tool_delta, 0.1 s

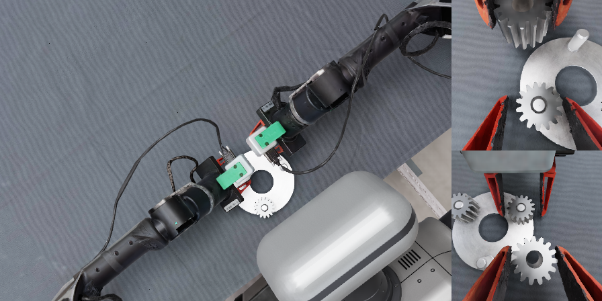R 76 1277 93, -51 78 -37, -59 -1 80, 42. L 25 1321 37, 51 76 39, 60 1 -80, 58. Camera 1344, 0 100 6, 100 0 0

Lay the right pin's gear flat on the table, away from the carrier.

R508512500500502498486 L500500500500500500501
